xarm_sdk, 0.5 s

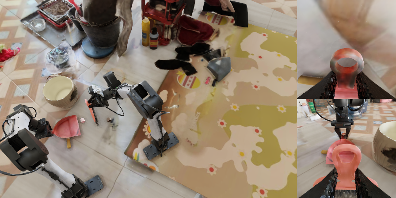R 364 11 144, 9 96 -27, 99 -11 -8, 28. L 369 279 40, -3 -12 -99, 100 -10 -2, 31. Camera -185 -43 1027, 42 -24 -88, -50 -87 0
right.set_servo_cartesian([364.4, 11.1, 144.2, -163.3, -73.5, 67.4])
right.set_gripper_position(256)
left.set_servo_cartesian([369.4, 278.6, 40.2, -178.9, 7.2, 84.7])
left.set_gripper_position(280)

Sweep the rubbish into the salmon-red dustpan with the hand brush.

right.set_servo_cartesian([361.9, 19.4, 136.5, -177.0, -77.7, 84.0])
right.set_gripper_position(0)
left.set_servo_cartesian([368.3, 277.7, 29.6, -179.3, 6.6, 87.2])
left.set_gripper_position(0)
